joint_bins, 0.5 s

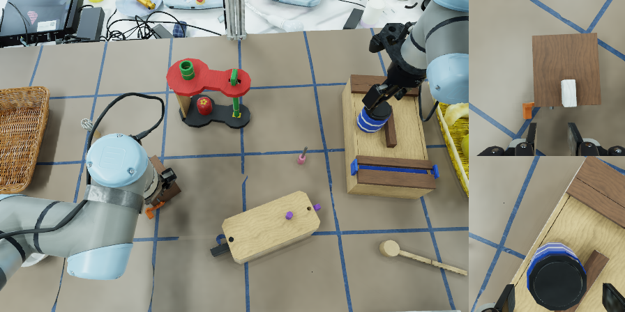R joints 78 -76 99 -115 -89 -36, 589 -351 178, 2 1 -100, 41 -91 0, 84. L joints -100 -84 -130 -49 99 -43, 387 213 143, 13 14 -98, 55 -83 -4, 34. Camera 174 -3 817, 41 3 -91, -3 -100 -4

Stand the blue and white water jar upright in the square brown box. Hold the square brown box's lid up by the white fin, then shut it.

128 128 128 128 128 128 245 110 124 121 161 156 112 98
